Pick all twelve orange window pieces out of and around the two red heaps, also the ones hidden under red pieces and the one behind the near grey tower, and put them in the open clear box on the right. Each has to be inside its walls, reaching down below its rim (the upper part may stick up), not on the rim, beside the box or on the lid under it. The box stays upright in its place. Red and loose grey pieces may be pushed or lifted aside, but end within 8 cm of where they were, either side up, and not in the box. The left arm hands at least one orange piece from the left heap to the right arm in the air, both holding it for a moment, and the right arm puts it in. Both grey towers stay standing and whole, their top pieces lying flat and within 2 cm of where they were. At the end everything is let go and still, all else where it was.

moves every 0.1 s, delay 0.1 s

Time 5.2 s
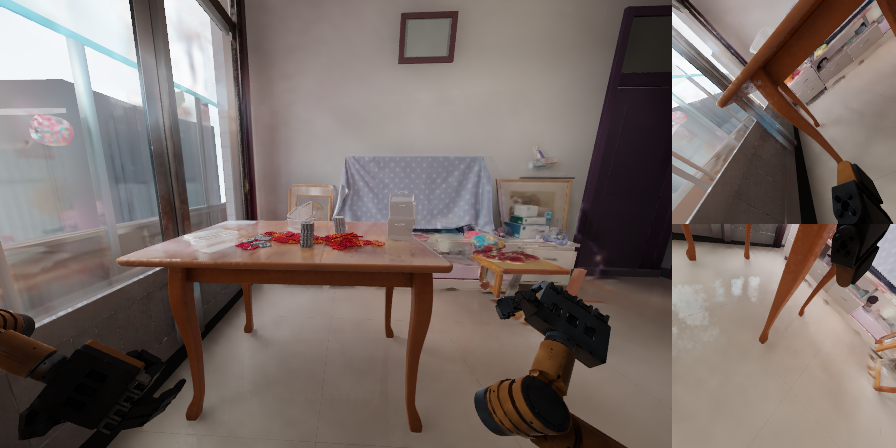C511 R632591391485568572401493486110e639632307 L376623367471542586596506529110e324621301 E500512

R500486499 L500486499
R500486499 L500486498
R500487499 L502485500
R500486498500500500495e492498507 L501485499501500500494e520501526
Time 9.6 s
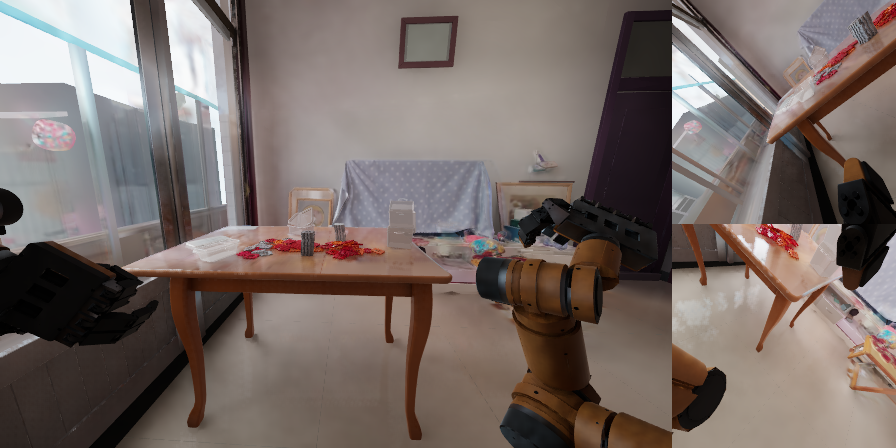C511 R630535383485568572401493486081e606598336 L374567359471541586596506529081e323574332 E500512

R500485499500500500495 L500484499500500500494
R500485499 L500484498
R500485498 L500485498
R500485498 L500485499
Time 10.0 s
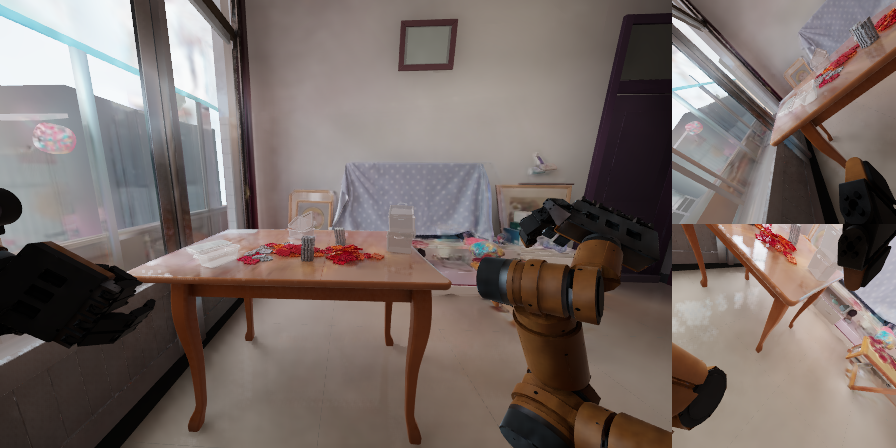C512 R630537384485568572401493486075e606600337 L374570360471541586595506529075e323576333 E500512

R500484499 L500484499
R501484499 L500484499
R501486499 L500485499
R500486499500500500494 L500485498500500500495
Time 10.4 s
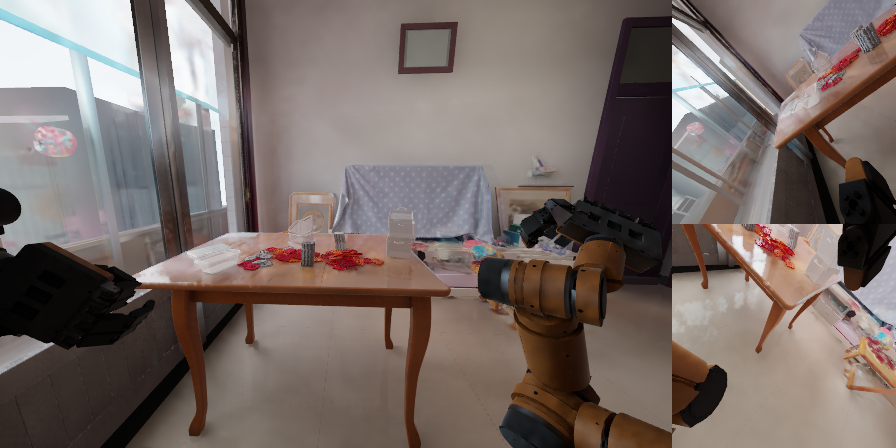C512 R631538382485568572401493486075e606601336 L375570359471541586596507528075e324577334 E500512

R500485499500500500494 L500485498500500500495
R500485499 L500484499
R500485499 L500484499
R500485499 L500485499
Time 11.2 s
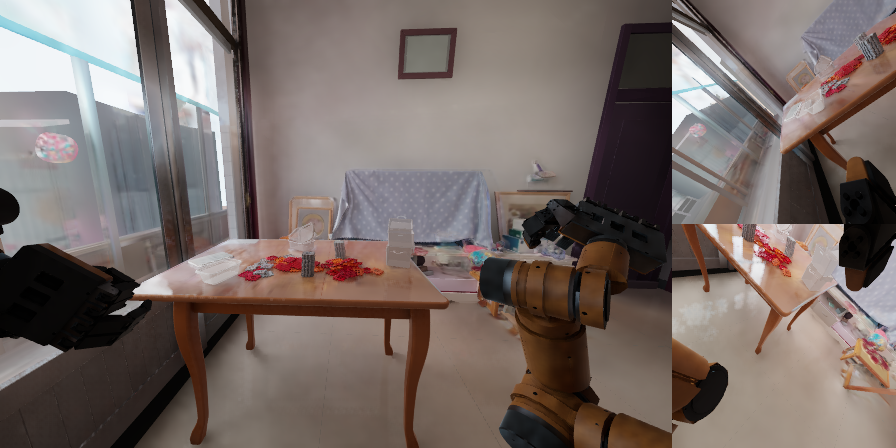C512 R629539380485568572401493486068e604602334 L373571355471541586595507529069e322579330 E500512

R500497500 L500497499
hold
hold
hold
E500622
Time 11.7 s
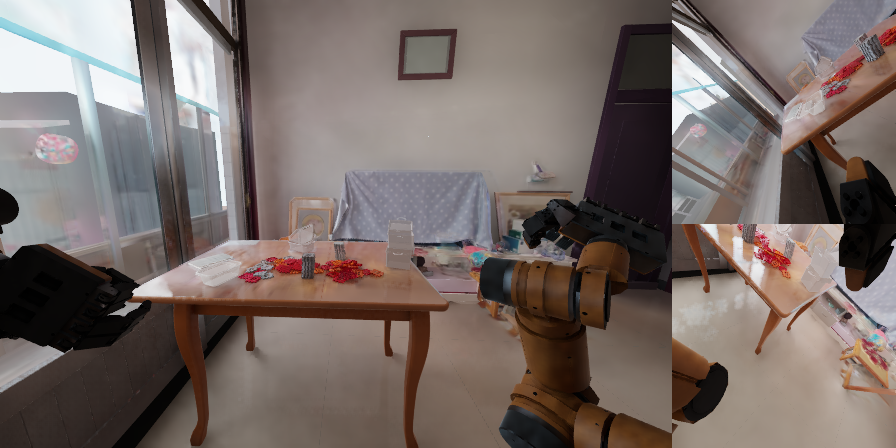C512 R628542384485568572401493486068e603605339 L372574359471541586595506529069e321581335 E500518

E500622
E500579
E500522
hold
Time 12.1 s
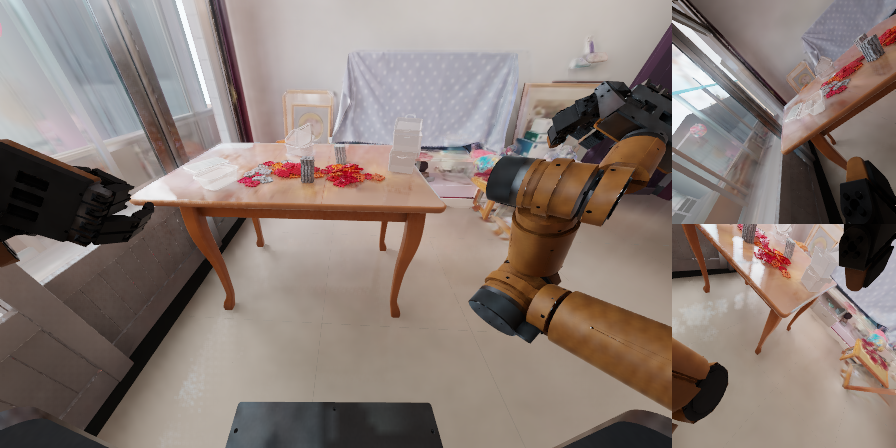C535 R632531380485568572401493486068e607594335 L376563356471541586595506529069e324570331 E500536

hold
R501500501e499501499
R505500503501501500500e504503499
R510499505502503499500e513506500
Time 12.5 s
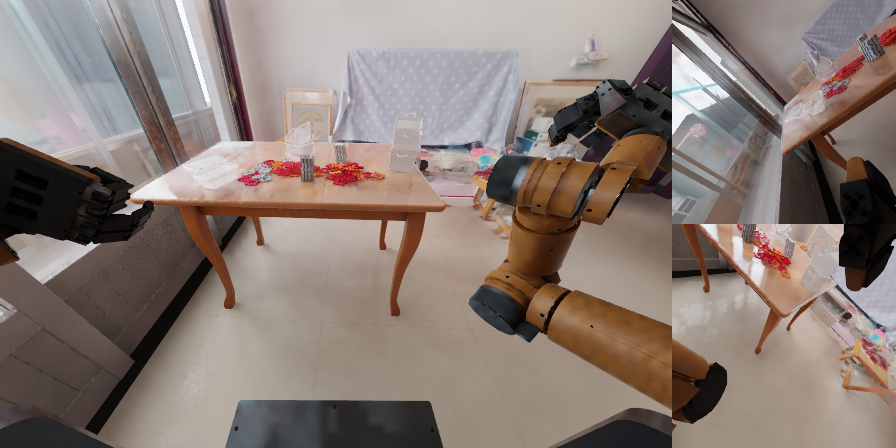C535 R632531381485567573401493486068e609595335 L376563356471541586595506529069e324570331 E500536

R516499508503504497500e520508500
R520499510503504496500e527511498
R524499511504504496500e533512497
R527498512505504495500e539513494
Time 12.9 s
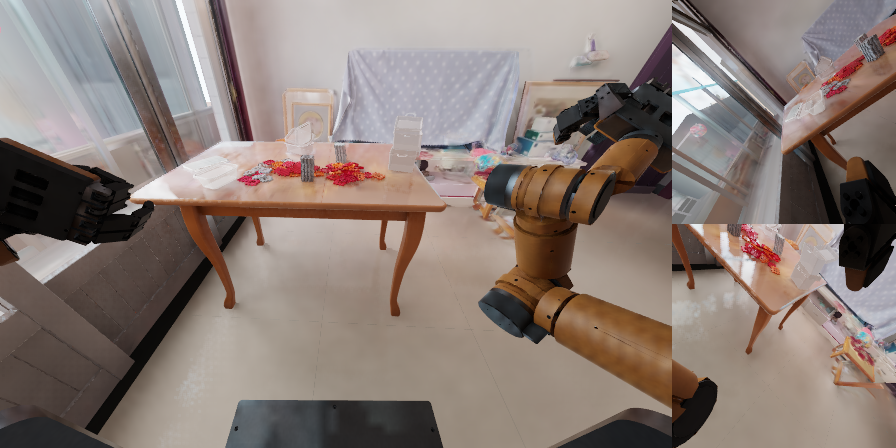C535 R640530385492563577400498491069e620599334 L376563356471541586595506529069e324570331 E500536

R530497513505504493500e545514491
R531496513505504491500e550512488
R531495512505503490500e554510484
R531494512505502489500e558507479
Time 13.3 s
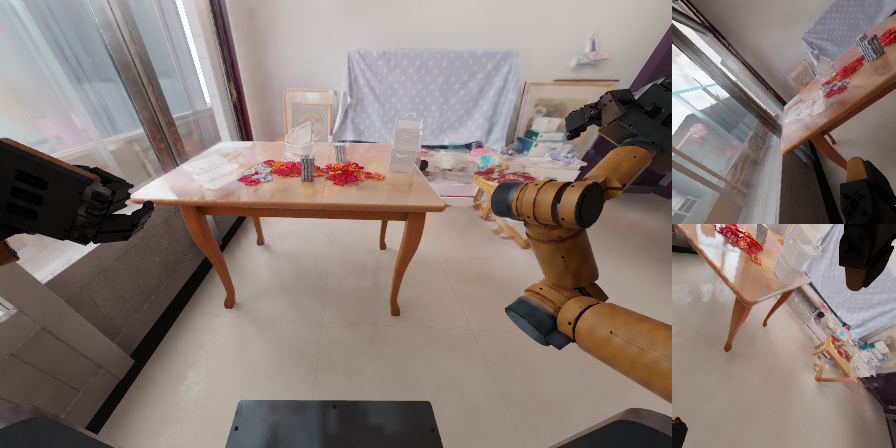C535 R653528391503556583401511496069e640604328 L376563356471541586595506529069e325570331 E500536

R529494513505500487500e560503474
R525493513504498486500e562497470
R522493512503497486500e561489468
R518493512502495485500e559482465
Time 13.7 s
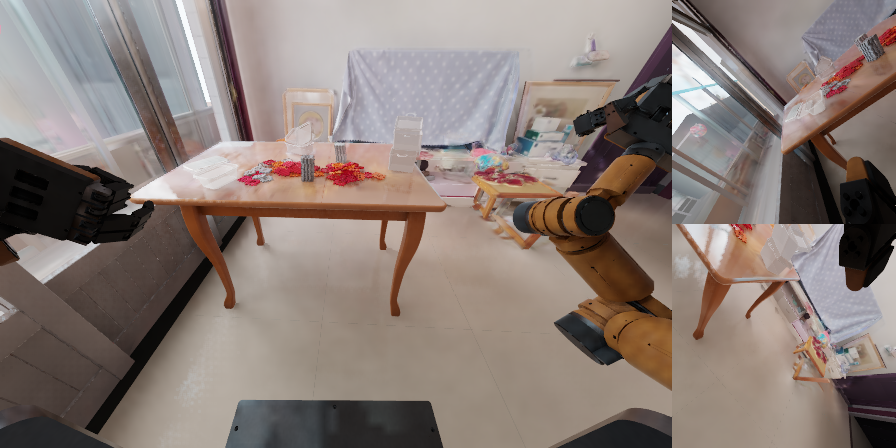C535 R663525396509548587405530494069e665602316 L376563356471541586595506529069e325570332 E500536

R513495513500494484500e557474463
R507496513498492484500e553465463
R502497513496490485500e547458463
R497500513494489486500e541451465
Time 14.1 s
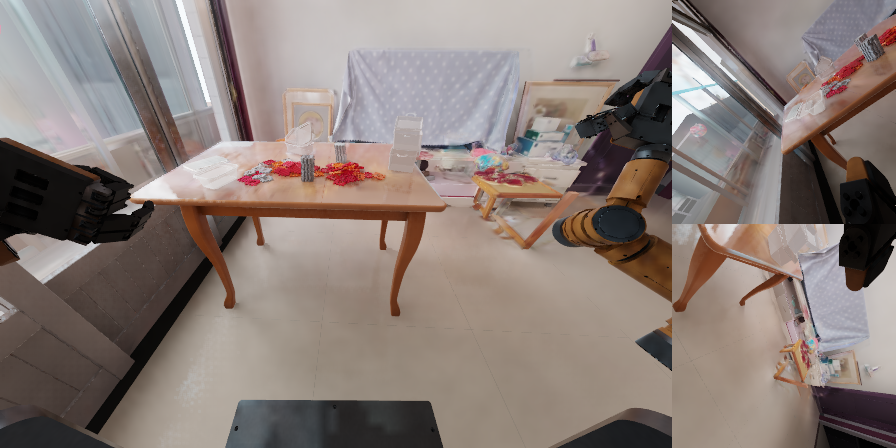C535 R665523402507548588415549480069e687588301 L376563356471541586595507529069e325570332 E500536

R492503513492488487500e533445467
R488506513491488488500e526441471
R484509512490488489500e518438476
R481512511488488490500e510436480
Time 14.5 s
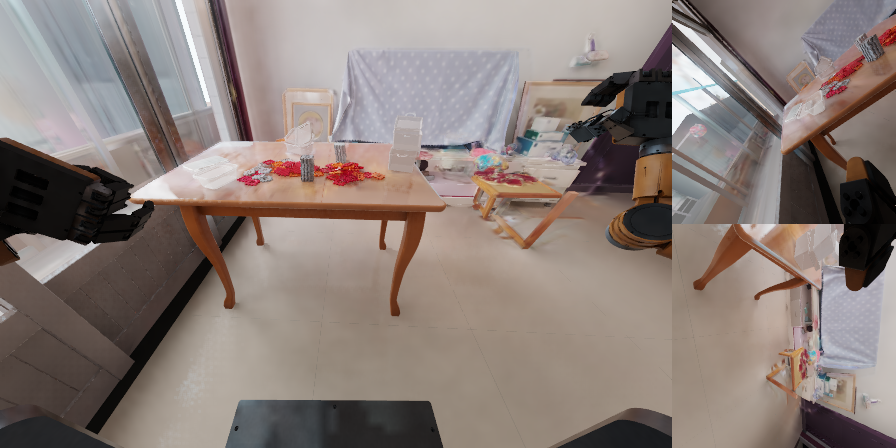C535 R659526408498558581431558457069e699565289 L376563356471541586595506529069e325570332 E500536

R478514510486488491500e503436485
R476517510486489492500e496438490
R475519509486490493500e490441496
R474520507486491494500e485444499
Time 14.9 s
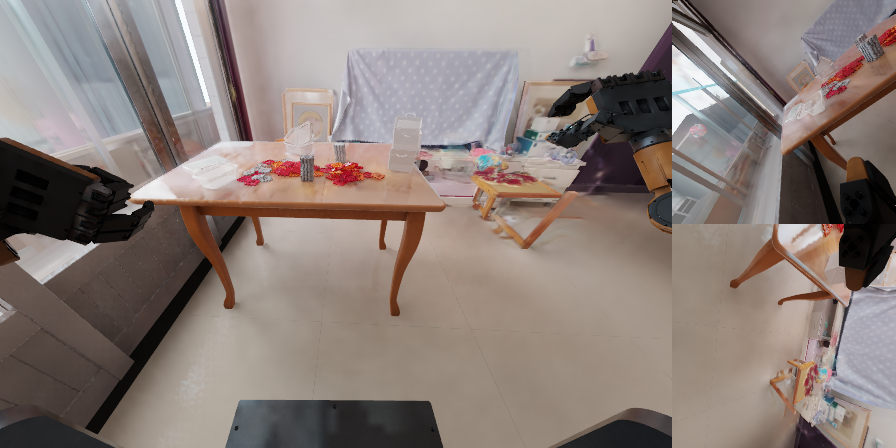C535 R649533412491574566446553434069e698539284 L376563356471541586595507529069e325570332 E500536

R474522505486492496500e481450503
R475523504486493497500e479455505
R476521503487495497500e478460507
R477520503488496497500e478466508
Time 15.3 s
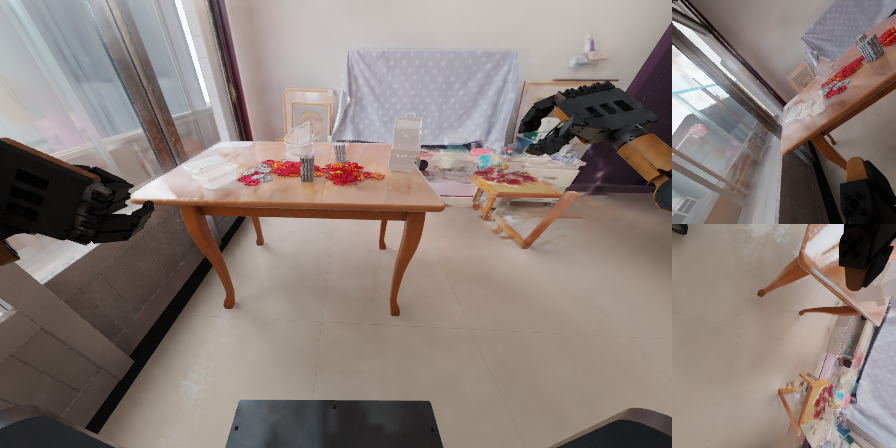C535 R638543414488587549456539419068e690520286 L376563356471541586595506529069e325570332 E500536

R479519502489496498500e479472508
R483517501491497499500e481478507
R487513500493497499500e485483506
R490510500495498499500e489488504
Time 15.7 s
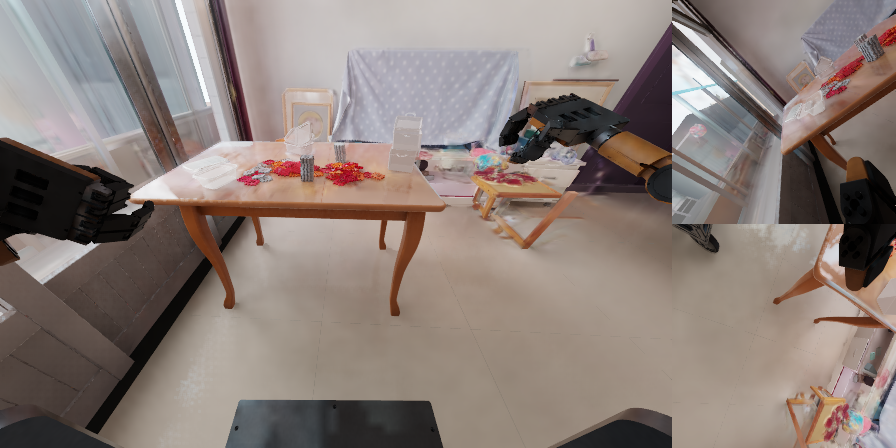C535 R630550415487593535461528412068e683510289 L376563356471541586595506529069e325570331 E500536

R495505500e493494503
R498502500e498498501
hold
hold
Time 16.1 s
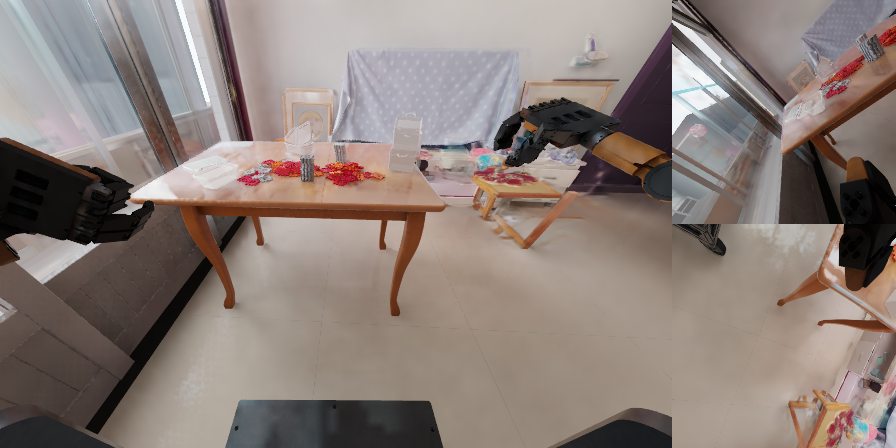C535 R629551415488593534461527412068e681507290 L376563356471541586595506529069e325570332 E500536

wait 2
L502498503499499497500e502501501
L510493509495498490500e507507504
L520488518491496480500e516513508
L529484528486495473500e526519513
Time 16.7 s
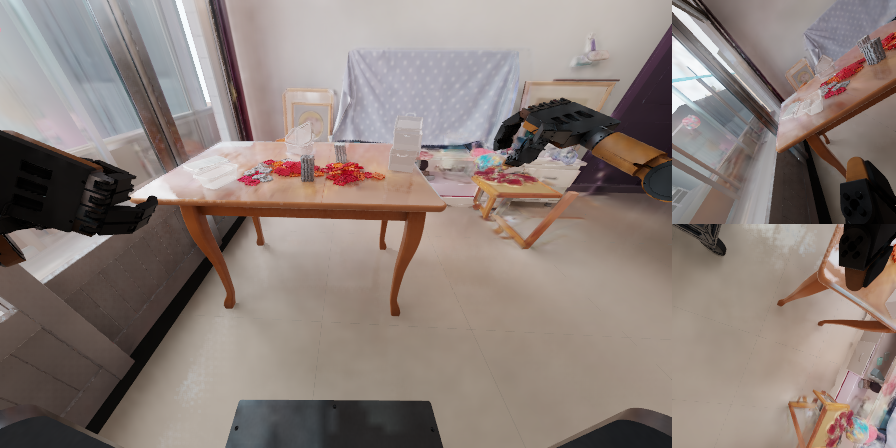C535 R629551415488593534462527412068e681507290 L380561360475552582594493533069e330573334 E500536

L538481537480495469500e537519517
L549481543476496468500e548517520
L563484546472498470500e558512521
L579488544470500476500e566503520
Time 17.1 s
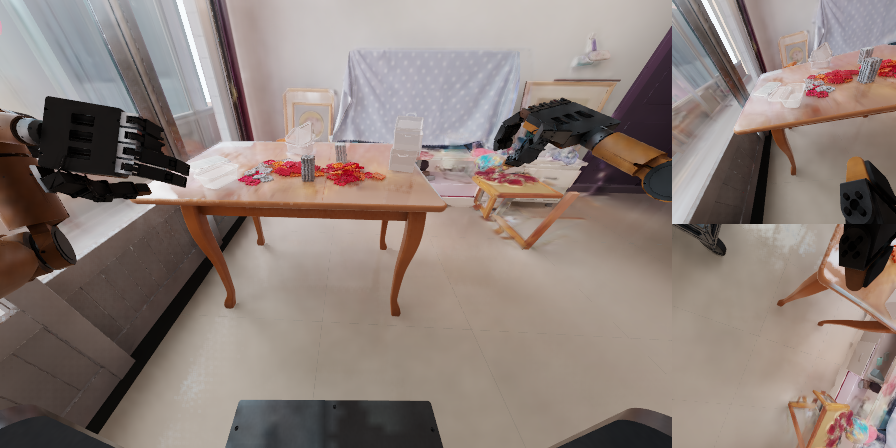C535 R629551415488593534462527412068e681507290 L401553379502583555581466548069e349579341 E500536

L595494536470503484500e572494517
L608499522472506492500e574485512
L615504506476508499500e572478506
L611508490481508506500e566474500
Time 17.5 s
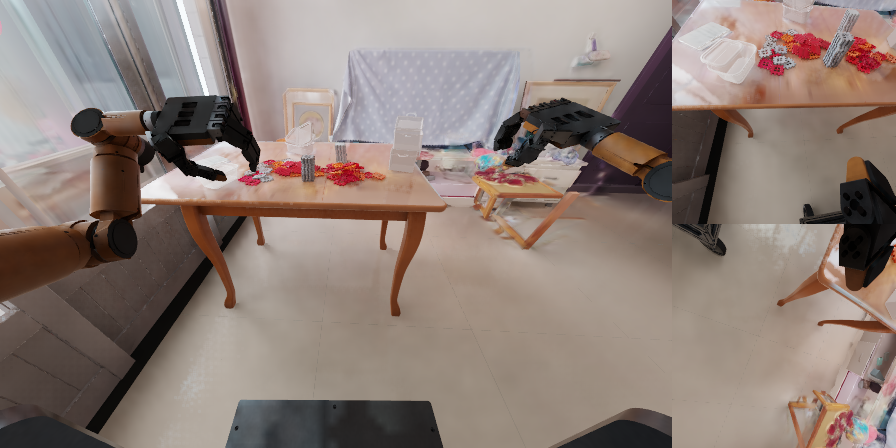C535 R629551415488593534461527412069e681507290 L446554390517597515580478555069e378575346 E500536

L599511478487507510500e558472495
L581511474492505511500e547476492
L558510477496504509500e534480492
L532506485499503506500e519487495
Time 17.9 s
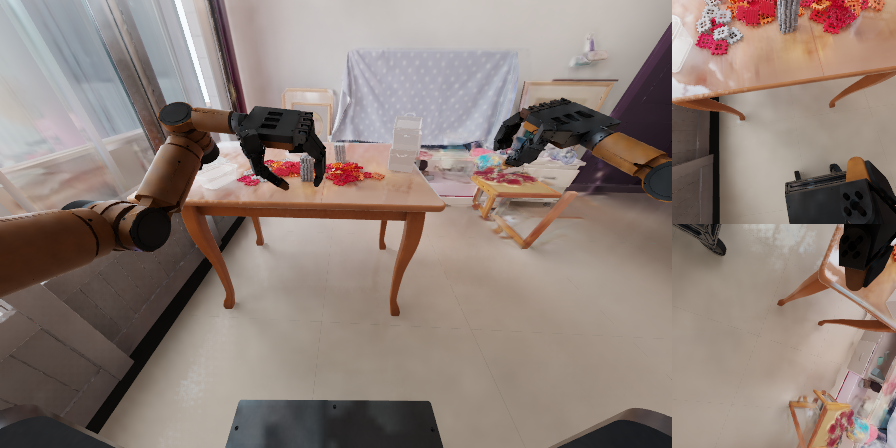C535 R629551415488593534461527412069e681507290 L481559381502600500586498551069e397567344 E500536

L511501494e507494498
L502499499
hold
hold
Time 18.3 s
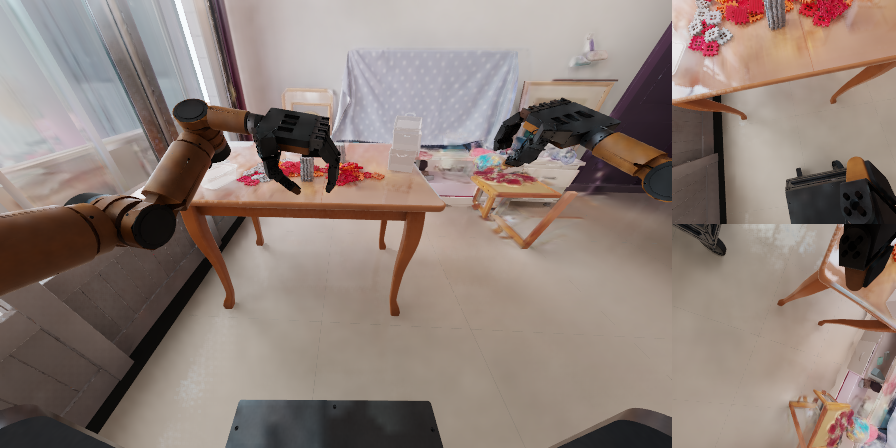C535 R629551415488593534462527412069e681507289 L484560379500600500587500550069e401563343 E500536

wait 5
R500494500 L500494500
R500488500 L500488500
R500485500 L500485500
R500485500 L500485500
R500485500 L501485499
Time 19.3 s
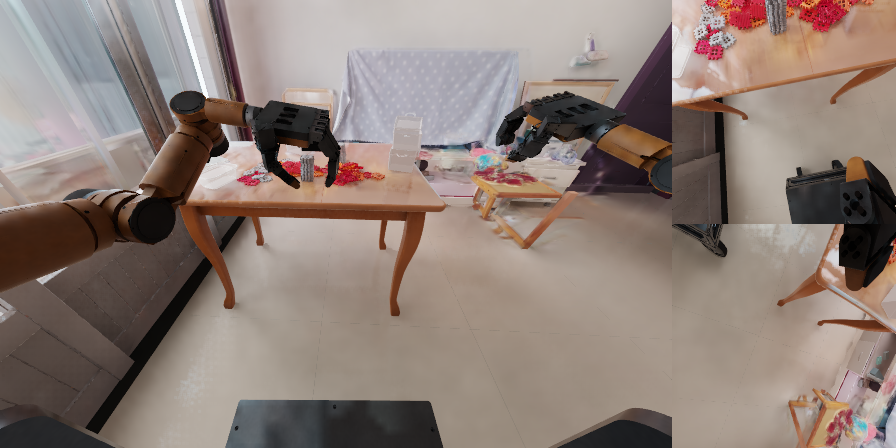C535 R629546415488593533461527412068e681506288 L483555380499600501586500550069e403559343 E500536

R500485500 L501484499
R500484500 L500484500
R500488500 L500488500
R500488500 L500488500
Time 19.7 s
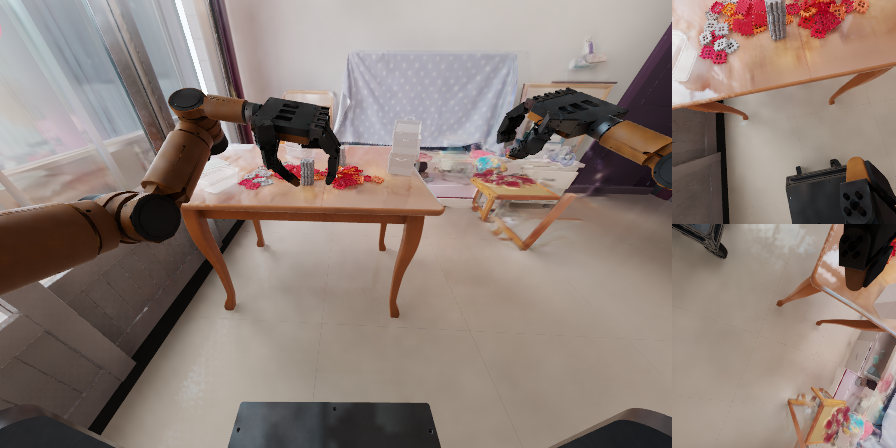C536 R628546411488593534461527412068e679507284 L482555377500600500587500550069e405559340 E500536

R500486500 L500486500
R500485500 L500484500
R500485500 L500485500
R500485500 L500485500
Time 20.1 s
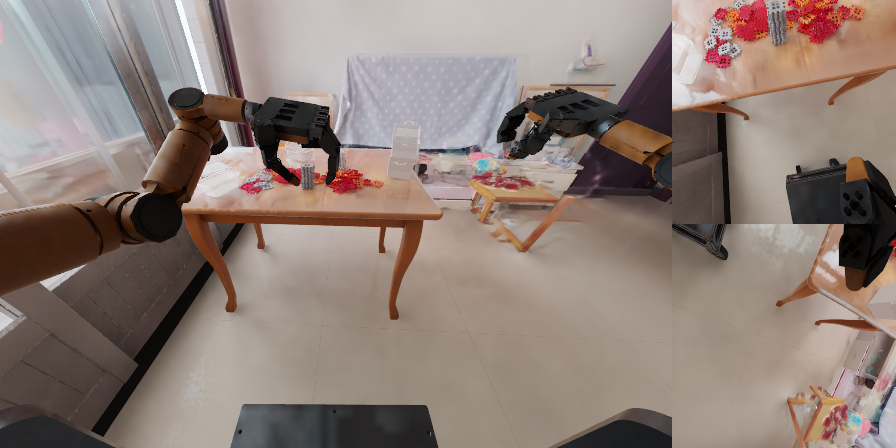C536 R628548410488593534461527412068e678508282 L483556377500600500587500549069e405561340 E500536

R500484500 L500484500
R500484500 L500484500
R500488500 L500488500
R500489500 L500488500
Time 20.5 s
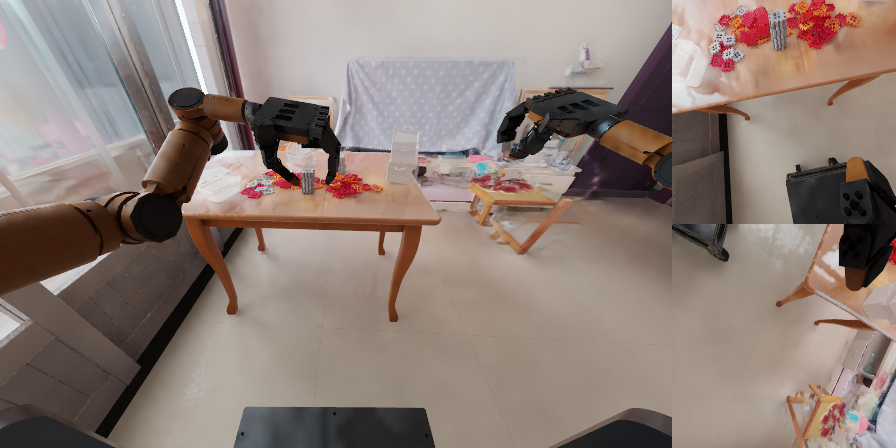C536 R629548413487593533462527411068e682508286 L484556376500600500586500551069e408561337 E500536

R500487500 L500486500
R500484500 L500484500
R500484500 L500485500
R500485500 L500485500
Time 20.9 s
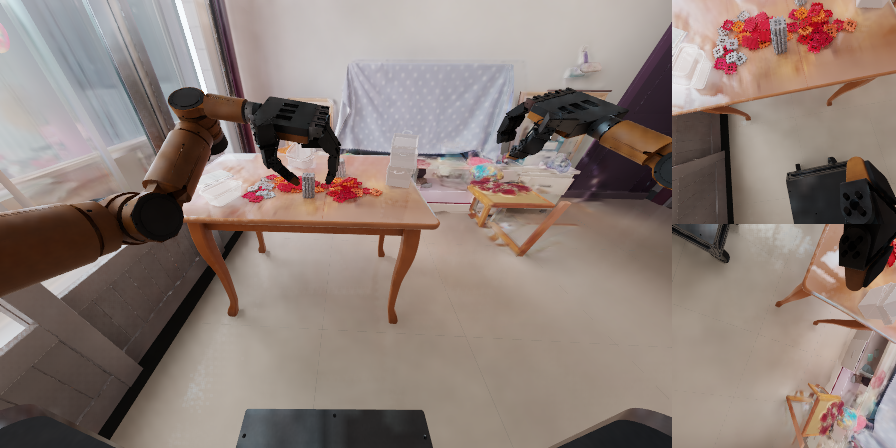C536 R629546411488593534461527412068e680507283 L484554377500600500587500550069e408559339 E500536

R500485500 L500485500
R500484500 L500484500
R500488500 L500488500
R500488500 L500488501
